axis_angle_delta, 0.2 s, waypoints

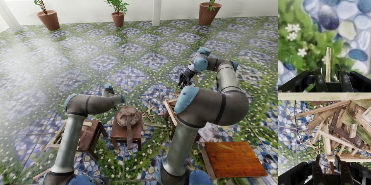R 638 -340 435, -6 32 -95, -99 -17 1, 39. L 785 266 15, 0 -5 -100, 100 -4 0, 36. Camera -84 -8 1150, 69 0 -73, -3 -100 -3

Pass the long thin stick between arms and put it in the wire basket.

right position: 7.9 8.1 0.7; rotation: 1.00 0.07 0.02 2.1; gripper: 4.0
left position: 0.0 0.0 0.1; rotation: -0.31 0.50 0.81 0.6; gripper: 3.6
